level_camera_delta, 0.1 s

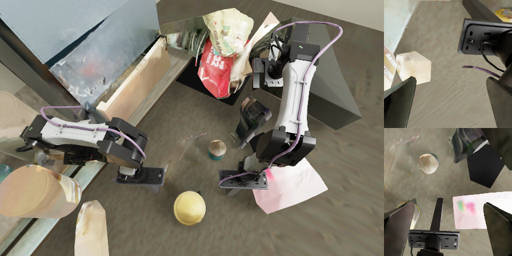R 278 562 474, 0 87 50, 100 0 1, 87. L -390 691 222, 9 98 17, 99 -11 10, 87. Camera 1234, -1 89 46, 100 1 0

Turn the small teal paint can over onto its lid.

R495507514508493500500 L513492529507504501500
